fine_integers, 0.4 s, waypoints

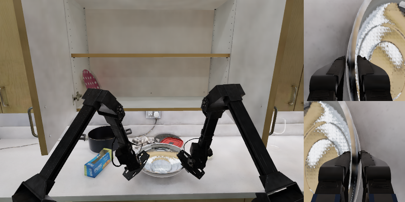R 470 -170 69, 80 4 -60, -42 -68 -61, 10. L 466 73 69, 81 -3 -59, 42 -67 61, 13. Camera -315 17 628, 97 -1 -25, -1 -100 0
47033,-17011,6942,-23011,9801,-11280,1000,46618,7347,6912,22896,10017,11425,1257

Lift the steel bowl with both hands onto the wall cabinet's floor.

39547,-14037,20641,-22707,9786,-11531,0,39055,10633,20601,22747,9872,11775,0
